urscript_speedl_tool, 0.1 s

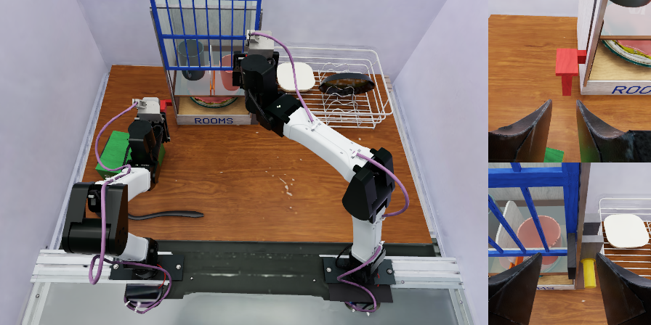R 52 623 648, -3 14 99, 100 0 3, 61. L -229 800 588, -2 17 98, 100 0 2, 26. Camera 934, 4 87 48, 100 -5 0

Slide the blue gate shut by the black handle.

speedl(in_tool([0.000, 0.000, 0.000, 0.00, 0.00, 0.00]), a=5) # right
rq_move(89) # right
speedl(in_tool([0.000, 0.000, 0.000, -0.01, -0.03, 0.00]), a=5) # left
rq_move(177) # left
